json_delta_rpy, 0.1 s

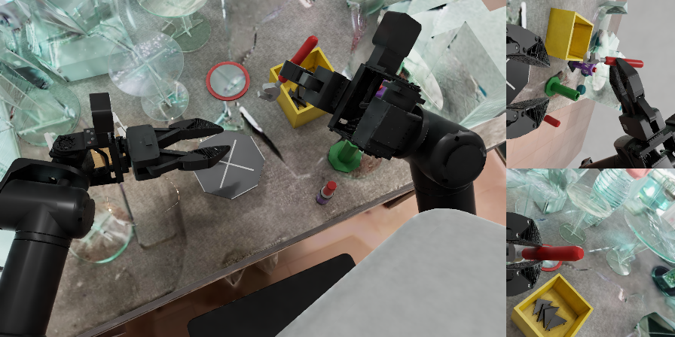R 494 -152 220, 77 10 -63, -37 -73 -57, 18. L 441 6 167, -12 -97 -21, -95 6 29, 40. Camera 171 56 836, 28 -12 -95, -38 -92 0

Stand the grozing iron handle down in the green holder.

{"right": {"position": {"x": -1.7, "y": 1.6, "z": -1.2}, "rotation": {"roll": 6.3, "pitch": 1.1, "yaw": -2.8}, "grip": 0.00}, "left": {"position": {"x": 5.0, "y": -2.6, "z": 6.8}, "rotation": {"roll": -3.5, "pitch": 2.7, "yaw": 2.3}, "grip": 0.43}}
